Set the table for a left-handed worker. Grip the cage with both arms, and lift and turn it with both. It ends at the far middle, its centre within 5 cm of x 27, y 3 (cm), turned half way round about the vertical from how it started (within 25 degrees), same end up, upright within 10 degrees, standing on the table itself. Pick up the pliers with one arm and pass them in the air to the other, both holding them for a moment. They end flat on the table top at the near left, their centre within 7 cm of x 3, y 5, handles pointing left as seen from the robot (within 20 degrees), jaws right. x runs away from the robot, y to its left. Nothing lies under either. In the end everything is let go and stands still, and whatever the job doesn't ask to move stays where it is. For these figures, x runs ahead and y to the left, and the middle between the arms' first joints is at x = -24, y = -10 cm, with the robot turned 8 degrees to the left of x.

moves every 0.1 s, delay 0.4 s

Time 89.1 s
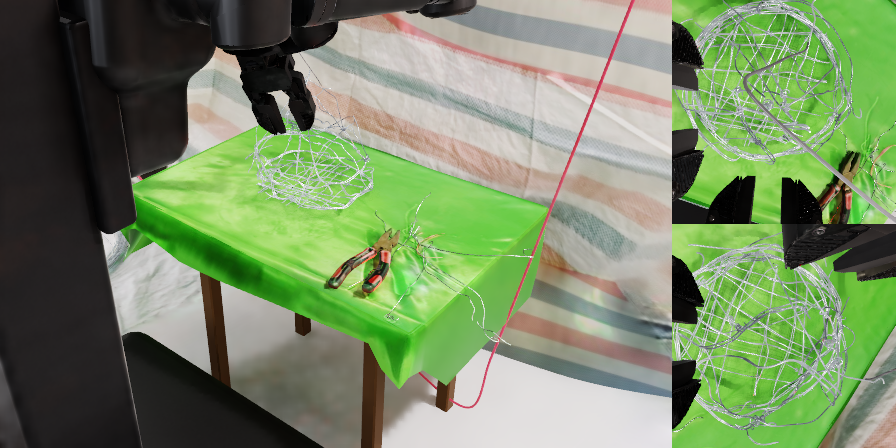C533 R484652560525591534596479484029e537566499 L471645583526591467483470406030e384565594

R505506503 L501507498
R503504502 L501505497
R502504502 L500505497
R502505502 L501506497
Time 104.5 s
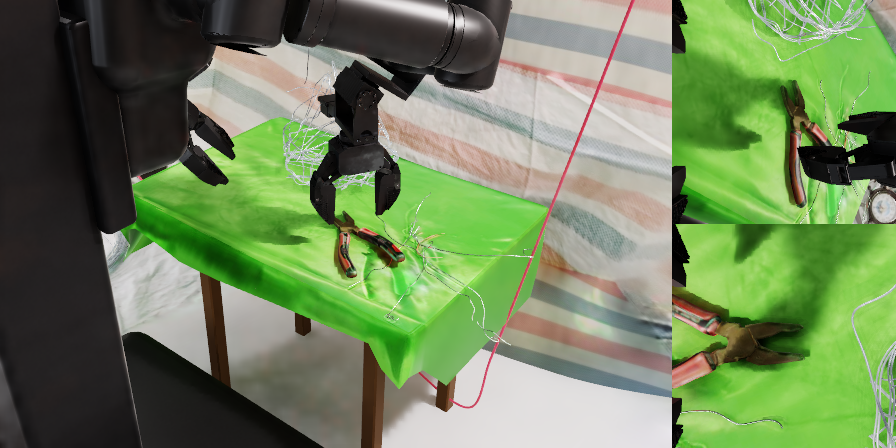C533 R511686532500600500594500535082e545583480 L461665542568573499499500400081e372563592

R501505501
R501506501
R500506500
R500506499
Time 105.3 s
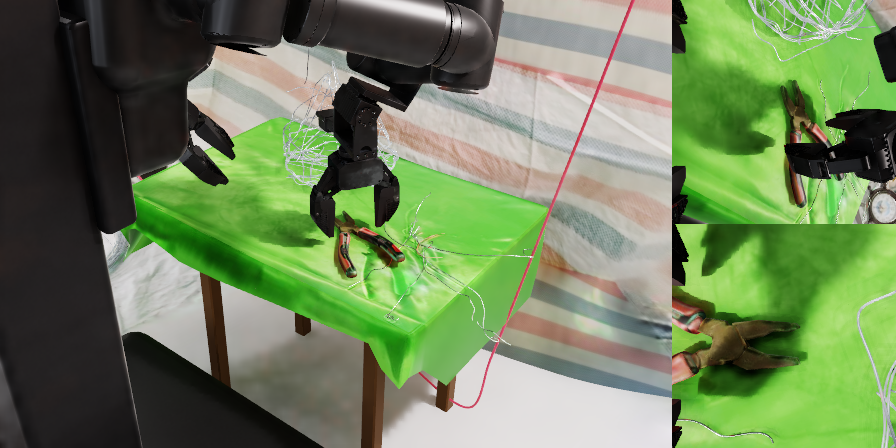C533 R511692532500600500593500536082e544585482 L461665542568573499499500400081e372563592

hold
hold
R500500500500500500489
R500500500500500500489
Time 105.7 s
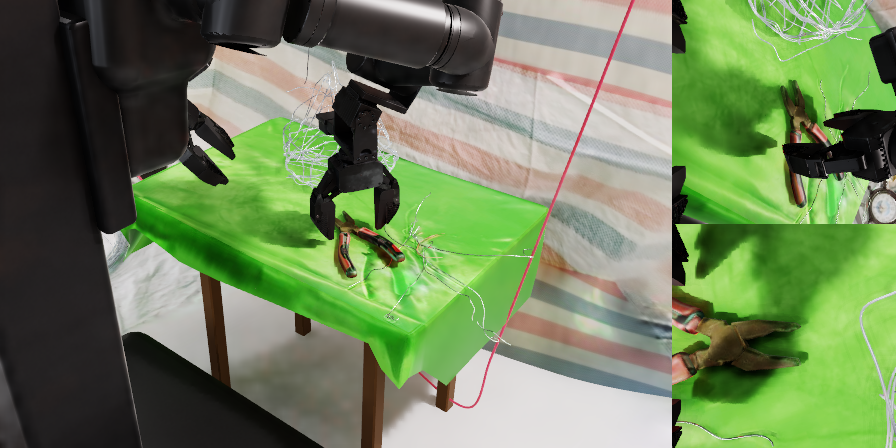C533 R511693532500600500593500536082e544585482 L461665542568573499499500400081e372563592

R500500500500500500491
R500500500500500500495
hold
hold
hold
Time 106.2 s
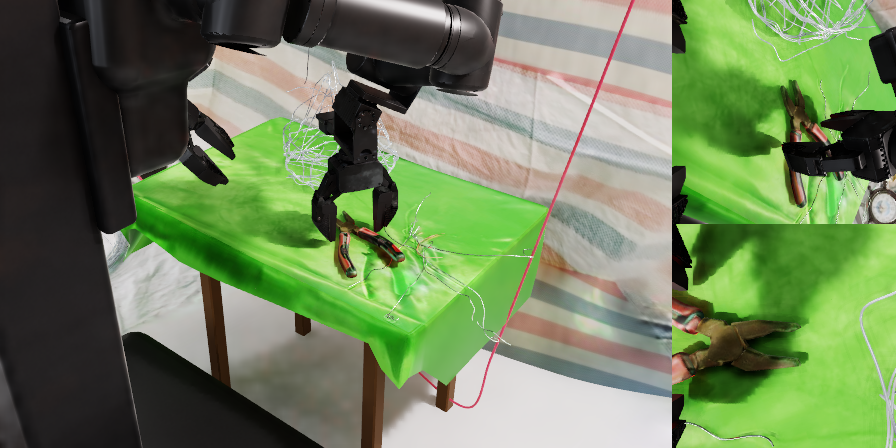C533 R511693532500600500593500536072e544585482 L461665542568573499499500400081e372563592

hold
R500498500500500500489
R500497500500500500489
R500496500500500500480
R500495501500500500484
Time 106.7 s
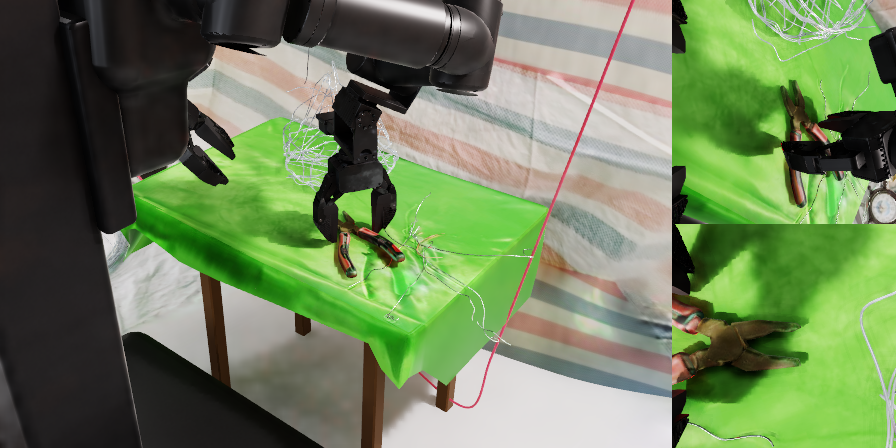C533 R511693532500600500593500536071e544585482 L461665542568573499499500400081e372563592

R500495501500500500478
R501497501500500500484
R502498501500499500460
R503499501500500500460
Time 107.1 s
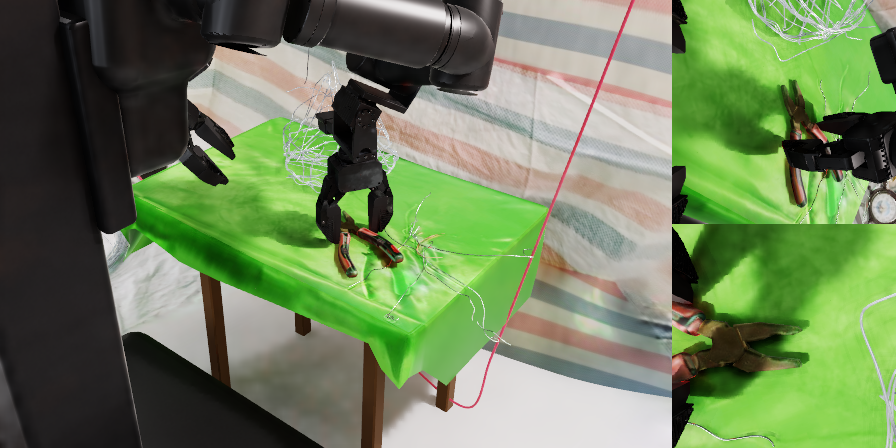C533 R510692532500600500593500536055e544585482 L461665542568573499499500400081e372563592

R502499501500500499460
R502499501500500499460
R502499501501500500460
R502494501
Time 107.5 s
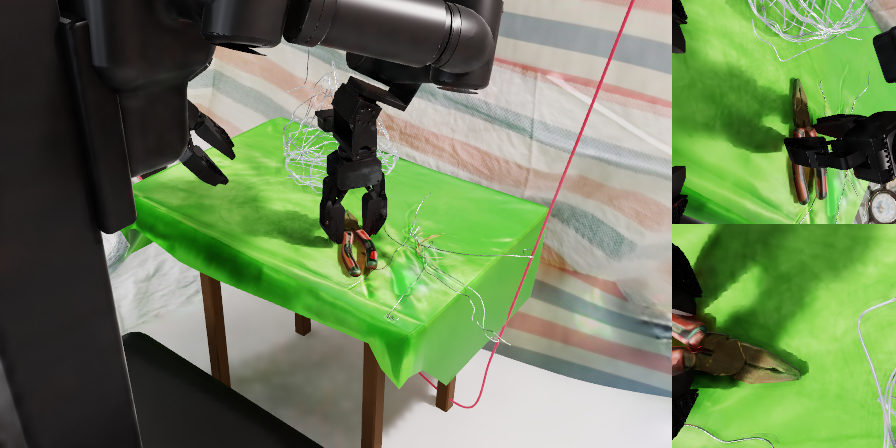C533 R510692532499600500593501537042e544585482 L461665542568573499499500400081e372563592

R502489501
R500481502500502499490e504488502
R499475504500505499490e505486501
R497480506501510499490
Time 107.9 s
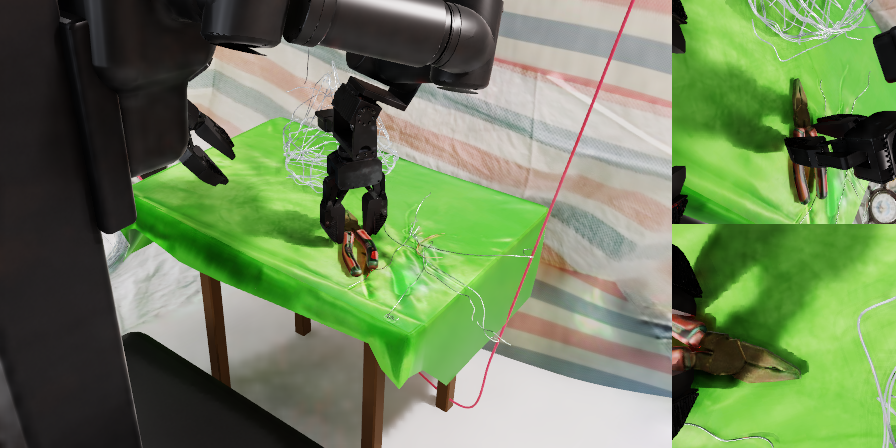C533 R510692531499600500593501537042e544584482 L461665542568573499499500400081e372563592

R495485506501515500490
R492489506501517500490
R493492506501518500490
R491492505501518500490
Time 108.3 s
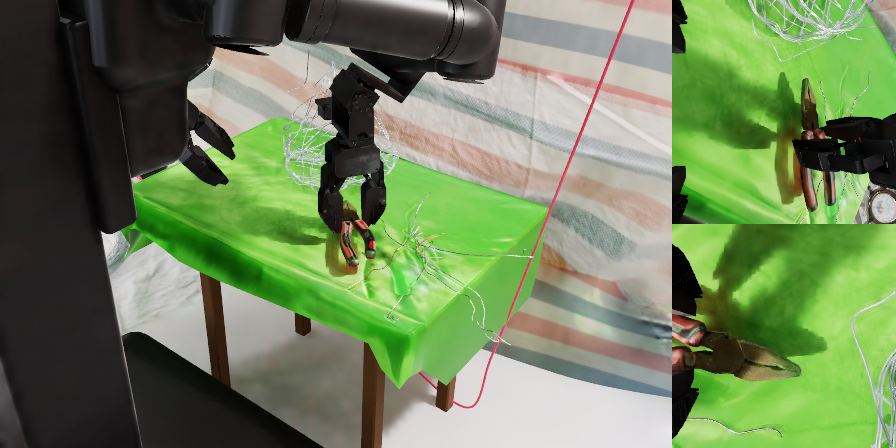C533 R509684532500600499596500529041e545581481 L461665542568573499499500400081e372563592

R491492504500519500490
R489491504500519501490
R490491504501518500490
R489491504501518500490
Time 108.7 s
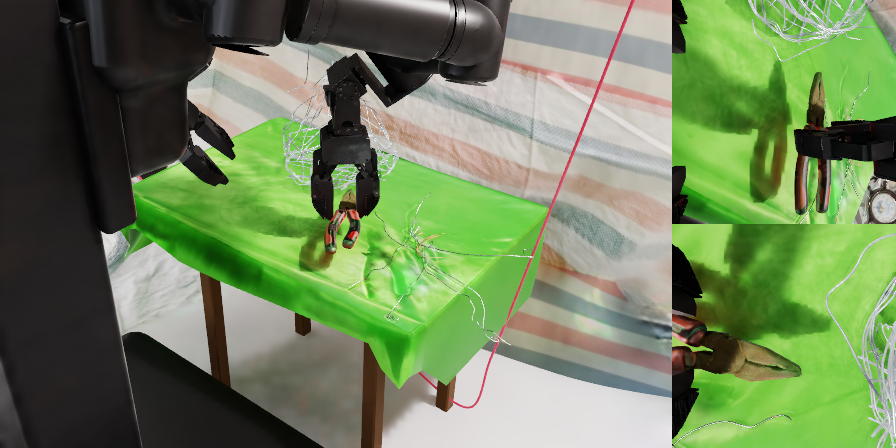C533 R506681533500600500600500504041e546582479 L461665542568573499499500400081e372563592

R488491504500518501490
R489491505500518501490
R489491505501518500490
R488492504501518500490
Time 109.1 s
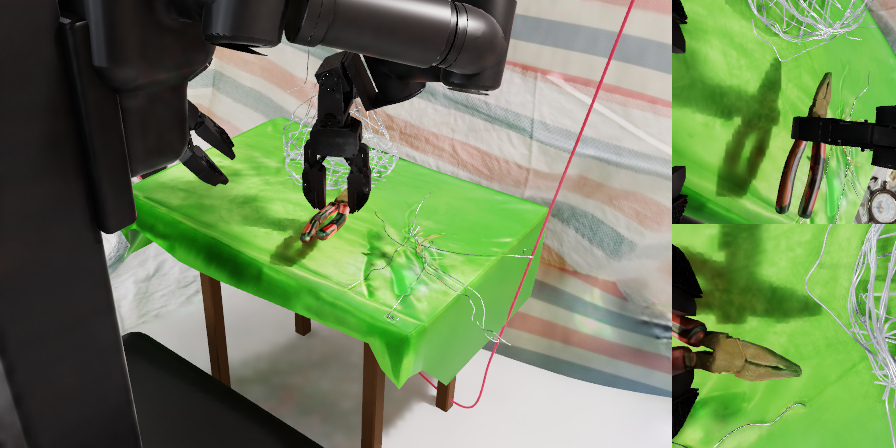C533 R501678535501600500597499477041e546584476 L461665542568573499499500400081e372563592

R487494503501518501490
R488496504500519501490
R488497504500519501490e499501502
R487497504501518501490e499499505
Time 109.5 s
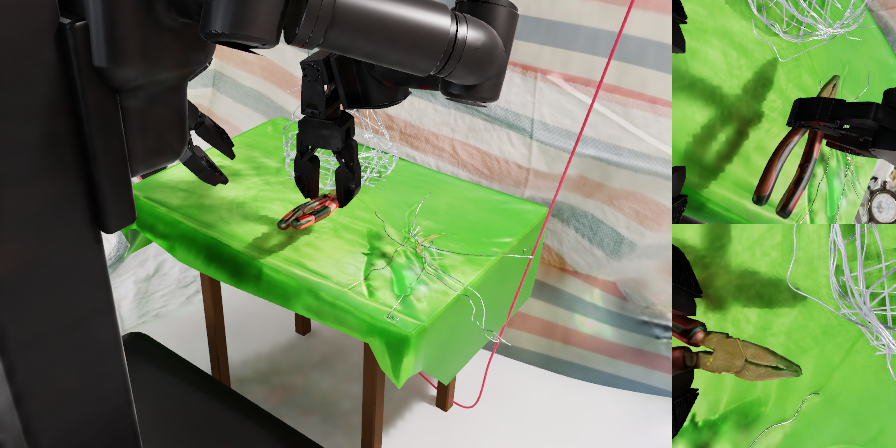C533 R497675536501600500588499452041e546586474 L461665542568573499499500400081e372563592

R489497504501517500490
R489498503500517500490
R487498504500518500490
R487498505500518500490e495503511
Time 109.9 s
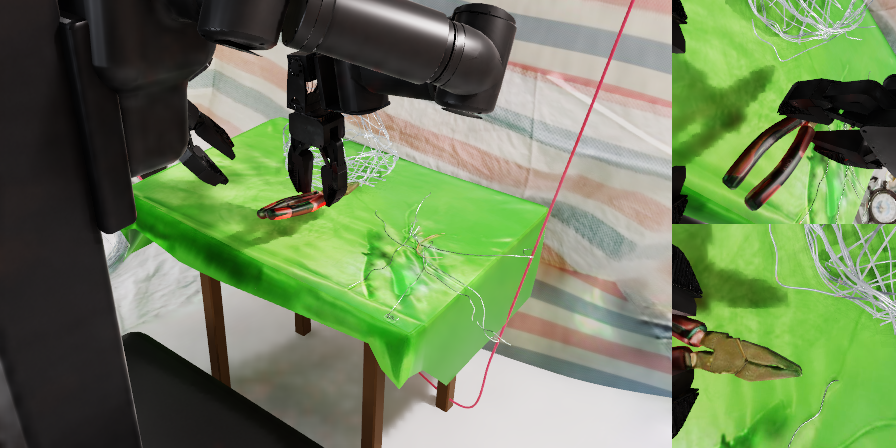C533 R493675538500600500571500430041e545590473 L461665542568573499499500400081e372563592

R487498505501518501490e495499513
R490498504501517500490
R491498503500515500490
R491498502500510501490
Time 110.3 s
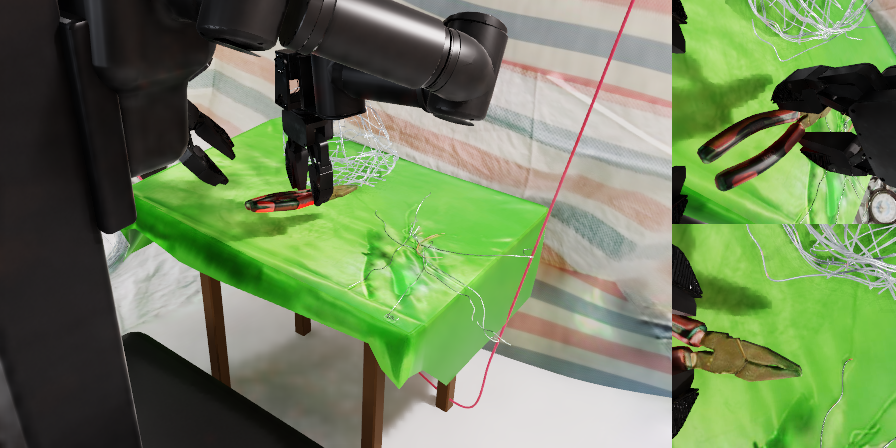C533 R488675539500600500550500413041e543592475 L461665542568573499499500400081e372563592

R493497503501509501490e498493513
R494497503501509500490e498489516
R496497504501508499490
R496498503500507500490
